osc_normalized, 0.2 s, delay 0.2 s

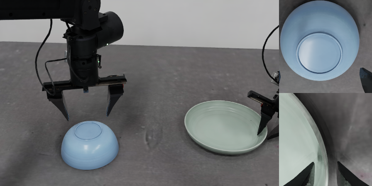R 353 -319 24, 7 33 -94, -24 -91 -34, 22. L 294 92 108, -2 1 -100, 24 -97 -1, 80. Camera -338 -62 592, 83 5 -56, 6 -100 0

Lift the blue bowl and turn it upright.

[-0.008, -0.030, 0.092, 0.000, 0.004, 0.005, 0.30, -0.003, 0.005, -0.092, 0.000, 0.000, 0.000, -0.94]
